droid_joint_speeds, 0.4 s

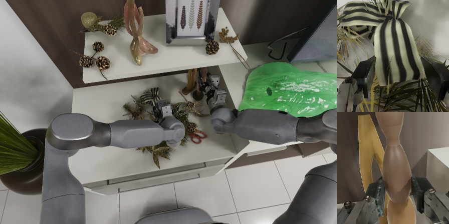R joints 34 38 -98 101 94 29 46, 701 -256 199, 98 0 -18, 0 -100 0, 34. L joints -28 -85 91 -86 -131 -21 -68, 622 -31 53, 76 8 -64, 11 -99 0, 57. Camera 126 0 902, 48 -7 -88, -15 -99 0

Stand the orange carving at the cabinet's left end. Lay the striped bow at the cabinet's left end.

[0.02, -0.01, 0.01, 0.02, 0.01, -0.03, 0.01, 1.00, -0.03, 0.00, -0.01, -0.02, -0.01, 0.00, -0.02, 0.82]
